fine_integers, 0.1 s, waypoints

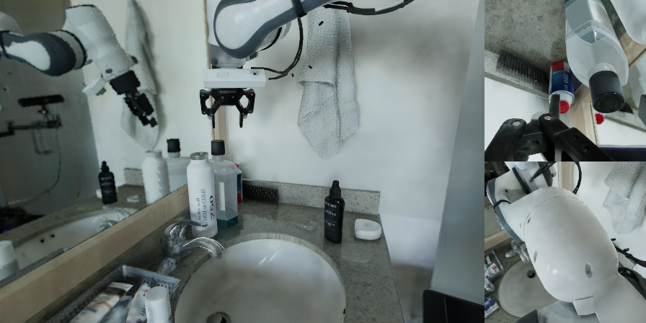R 696 -133 322, 27 -29 -92, 76 65 2, 72. Camera 264 448 402, 54 -81 -25, -84 -55 -3
69614,-13261,32213,11647,25008,-2193,7161

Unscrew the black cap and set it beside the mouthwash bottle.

70520,-14162,32127,11680,24763,-2545,7212
